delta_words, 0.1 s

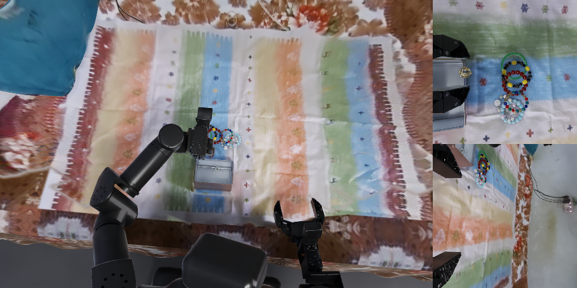R 286 1159 294, -6 30 95, 100 -3 8, 82. L -27 1240 483, 2 97 24, 100 0 -10, 15. Camera 1357, 2 92 38, 100 -2 0

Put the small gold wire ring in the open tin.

L right 22 down 8 near 29 cw 1 close 15
